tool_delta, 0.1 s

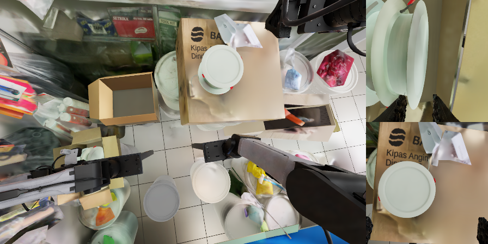R 242 226 249, -4 84 54, 99 -4 14, 94. L -454 783 -112, 6 99 9, 98 -8 19, 26. Camera 568, 8 98 16, 100 -8 0

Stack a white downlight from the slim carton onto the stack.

R500500500500500500500 L501490518499500501501
